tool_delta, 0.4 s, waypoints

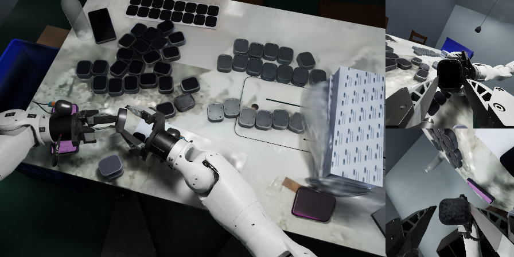R -182 708 346, -83 0 56, -35 77 -53, 76. L -203 709 336, 99 8 13, 15 -51 -85, 49. Camera 835, 0 91 41, 100 0 0

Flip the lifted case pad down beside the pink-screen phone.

R492504503499500500501 L500500500500499500489
